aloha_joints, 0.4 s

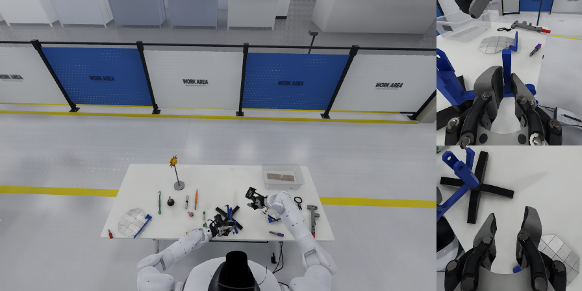R joints -42 -56 53 -80 -42 -38 52, 545 -143 168, 36 60 -71, 88 -47 5, 40. L joints 53 -66 -25 -64 67 -24 34, 424 -43 107, 35 -94 1, -94 -35 0, 10. Camera -101 44 1323, 70 2 -71, 3 -100 0
[0.919, -1.144, -0.429, -1.118, 1.161, -0.413, 0.589, 0.08, -0.725, -0.973, 0.922, -1.389, -0.730, -0.668, 0.905, 0.33]

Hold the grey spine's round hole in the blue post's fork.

[0.921, -1.141, -0.427, -1.119, 1.162, -0.411, 0.585, 0.21, -1.012, -0.719, 1.056, -1.736, -0.807, -0.260, 0.887, 0.34]
